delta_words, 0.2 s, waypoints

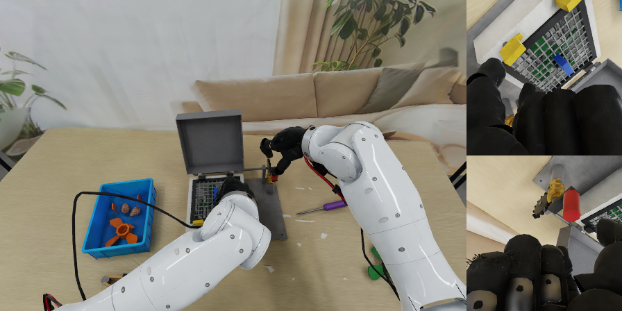R 86 526 453, -43 90 -7, 17 1 -99, 39, tips -23 -105 223, -16 -165 199, -1 -115 125, 6 -114 112, 16 -123 109. L -24 586 339, 1 100 1, -6 -1 100, 29, tips -8 125 209, 3 159 193, 0 121 121, 2 119 99, 18 123 95. Camera 721, -4 74 68, 100 5 0

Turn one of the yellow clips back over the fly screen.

R right 0 open 3t501500500i500500500r500500500 L left 1 down 34 near 3 tipleft 1 close 1m500500500
